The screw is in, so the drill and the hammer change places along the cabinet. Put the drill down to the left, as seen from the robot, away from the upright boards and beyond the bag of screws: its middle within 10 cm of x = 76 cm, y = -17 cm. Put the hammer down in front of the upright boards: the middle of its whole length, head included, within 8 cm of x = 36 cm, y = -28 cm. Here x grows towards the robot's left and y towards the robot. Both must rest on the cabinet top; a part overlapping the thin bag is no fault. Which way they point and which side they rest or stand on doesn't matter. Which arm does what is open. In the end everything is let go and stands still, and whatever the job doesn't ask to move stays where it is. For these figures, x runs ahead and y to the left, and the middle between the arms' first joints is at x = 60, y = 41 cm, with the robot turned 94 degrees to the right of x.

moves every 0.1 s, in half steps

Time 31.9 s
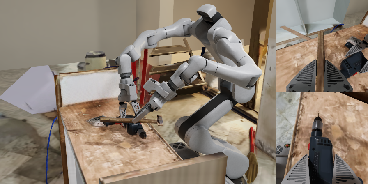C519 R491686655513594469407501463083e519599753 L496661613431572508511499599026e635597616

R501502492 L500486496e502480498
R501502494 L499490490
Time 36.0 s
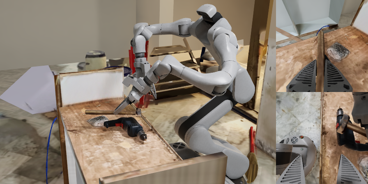C519 R510668696513594468407500463118e507594799 L470672660432573508512500599026e601609619

R521500549e504478553 L466488532
R520490555 L461498544
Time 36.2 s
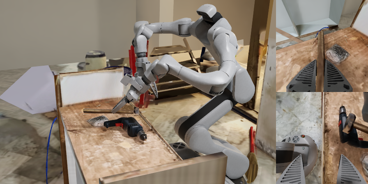C519 R513669703513594469407501463118e508592805 L466671664431572508511500599026e597610621

R529494566 L461504562
R519496544 L469496539
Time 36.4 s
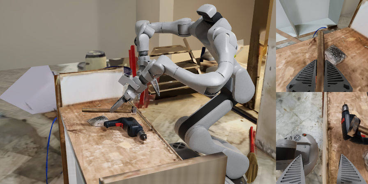C519 R516668708513594469407500463118e509591811 L463673670432572508512500599026e592612623

R519498544e513478548 L469496541e462498516
R526494553e517472560 L462502548e451500523
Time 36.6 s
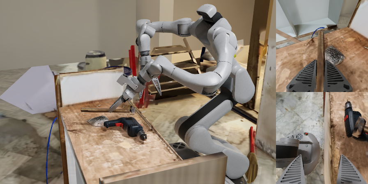C519 R519669713513594469407501463118e510590815 L461674675432573508512500599026e588612625

R522488559 L457498560
R514494538 L470492535
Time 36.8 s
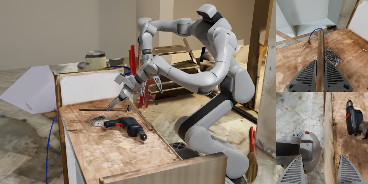C519 R521668718513594469407500463118e512588820 L458675679431572508511500599026e584613628

R516498536 L471496539
R523496545e526480551 L465504546
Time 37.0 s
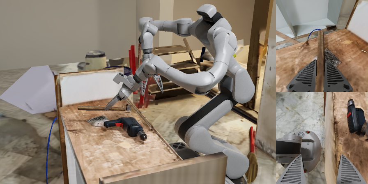C519 R523668723513594469407501463118e514587825 L455675684431572508511500599026e580614631

R526496553e534478560 L461504564
R509490529 L471496539
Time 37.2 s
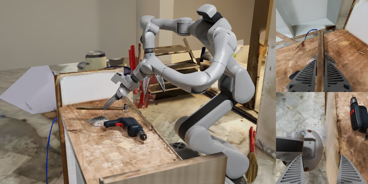C519 R525668726513594469407501463118e517586829 L452677689431572508512500599026e577614634

R509494527 L471496539
R516496534 L465504546
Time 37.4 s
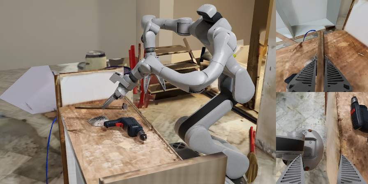C519 R527668730513594469407501463118e519585833 L449677693431572508512500599026e573615638

R518496540 L461504564
R511496525 L471496539
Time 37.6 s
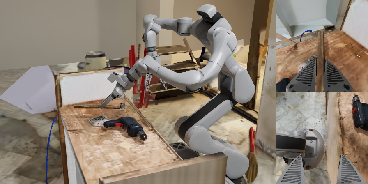C519 R529667734513594469407501464118e522585837 L446679699431572508512500599026e569615642

R508498519 L471496539
R510498521 L464504548
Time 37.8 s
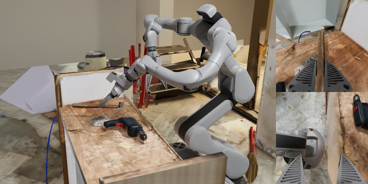C519 R529667735513594469407501464118e523585838 L444679701431572508511500599026e567615644

R511498525e531490532 L461504564
R506498517e522488523 L473496541
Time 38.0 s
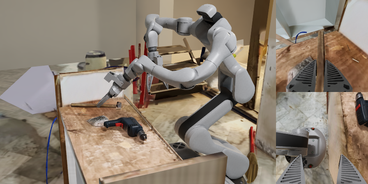C519 R531668738514594469407502464118e526584841 L440681708431572508511500599026e563614650

R497490508 L473496543e477504542
R501494512 L466504553e471500557
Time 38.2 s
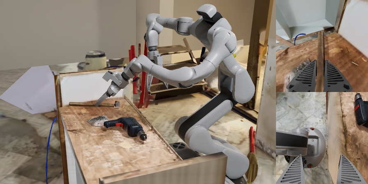C519 R531667739513594469407501464118e528584843 L437681712431572507511501599026e560614654

R506496517 L468512573
R506496515 L466520567
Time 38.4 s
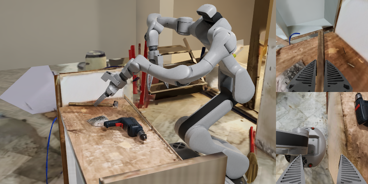C519 R532667740513594469407501464118e529584844 L435683717431572507511501599026e558614659

R505498513 L466524553
R505498511 L473524543
